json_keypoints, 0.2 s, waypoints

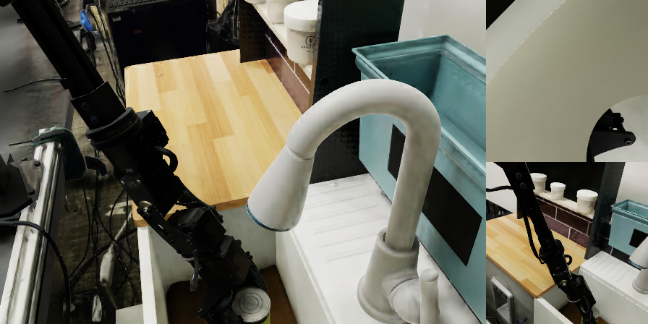R 291 -195 68, 41 -28 -87, 55 83 -1, 41. Camera 247 -466 484, 15 77 -62, 97 -23 -5
{"arm": {"points": [242.2, -161.9, 172.9, 274.3, -220.4, 68.6, 307.7, -169.8, 68.2]}}

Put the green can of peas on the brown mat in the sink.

{"arm": {"points": [242.9, -163.1, 164.7, 278.5, -217.8, 60.5, 307.0, -172.5, 60.2]}}
